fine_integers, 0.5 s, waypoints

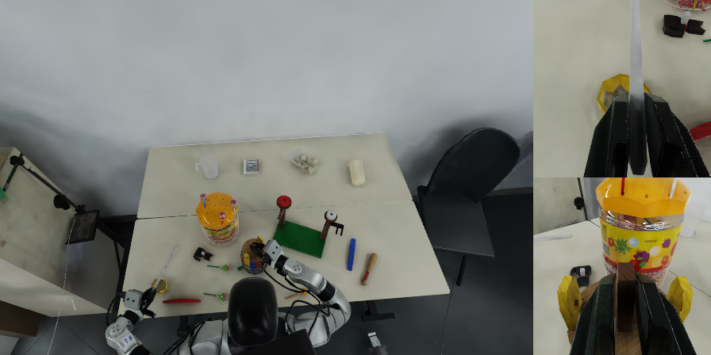R 282 11 178, 59 80 -15, 80 -60 -1, 10. L 178 373 68, 83 -34 -44, -36 -93 4, 10. Camera -106 -13 1159, 57 -3 -82, -5 -100 0
28158,1059,17782,-18014,-8965,-15462,987,17775,37327,6789,24477,-4314,15212,967

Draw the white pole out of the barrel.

27875,1359,17890,-16302,-10705,-14003,0,18691,42938,3154,25630,-2366,15746,0
